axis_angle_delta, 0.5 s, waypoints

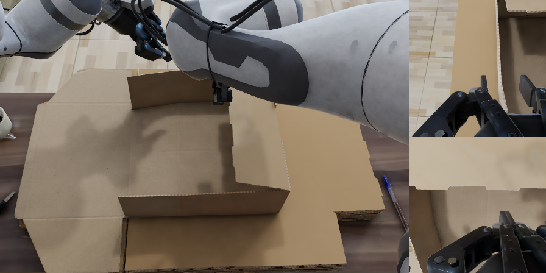R 499 -85 262, 0 0 -100, -100 -5 0, 1. L 661 23 238, 6 -63 -77, -100 -5 -4, 44. Camera -5 -22 899, 55 -4 -84, -1 -100 5

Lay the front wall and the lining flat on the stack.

right position: 0.0 0.0 -0.1; rotation: -0.30 -0.24 -0.92 0.2; gripper: 0.0
left position: 0.0 0.7 -1.3; rotation: 0.49 0.86 -0.14 3.0
